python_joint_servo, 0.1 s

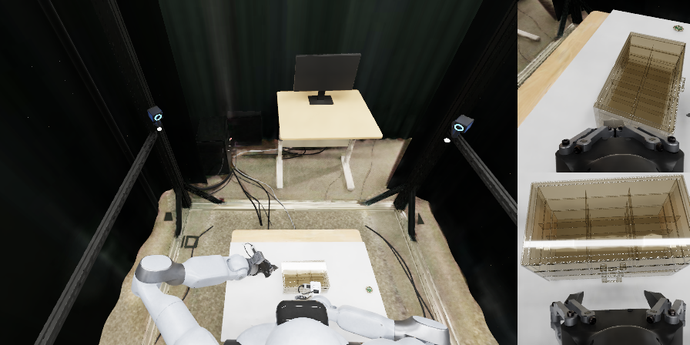R joints -34 42 -47 119 99 -12 68, 341 -133 55, 42 0 -91, 0 -100 0, 89. L joints -18 -45 90 -101 -71 13 -1, 459 10 124, 29 -61 -74, -91 -42 0, 0. Camera -63 58 1365, 69 3 -72, 2 -100 -3
right.servo_j([-0.591, 0.733, -0.819, 2.077, 1.720, -0.213, 1.188])
right.gripper.move(0.089)
left.servo_j([-0.307, -0.783, 1.569, -1.754, -1.233, 0.222, -0.020])
left.gripper.move(0.000)

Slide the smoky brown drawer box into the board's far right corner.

right.servo_j([-0.584, 0.746, -0.823, 2.019, 1.703, -0.236, 1.137])
right.gripper.move(0.090)
left.servo_j([-0.260, -0.803, 1.586, -1.731, -1.213, 0.188, -0.043])
